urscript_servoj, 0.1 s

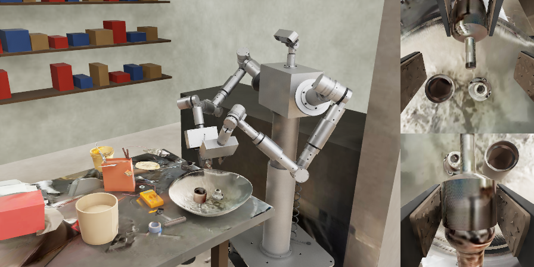R joints 157 -113 -93 -58 34 96 -46, 445 111 151, -2 41 -91, 100 4 -1, 41. L joints 53 105 -91 -101 -44 106 44, 443 177 179, 3 -58 -81, -100 -4 0, 78. Camera 1018 1616 884, -32 -88 -34, -94 34 0
servoj([2.7460, -1.9676, -1.6209, -1.0140, 0.5990, 1.6796, -0.7951]) # right
rq_move(121) # right
servoj([0.9283, 1.8332, -1.5887, -1.7675, -0.7731, 1.8567, 0.7608]) # left
rq_move(0) # left

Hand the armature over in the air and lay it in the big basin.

rq_move(255) # right
servoj([0.9332, 1.8393, -1.5805, -1.7617, -0.7653, 1.8462, 0.7650]) # left
rq_move(121) # left
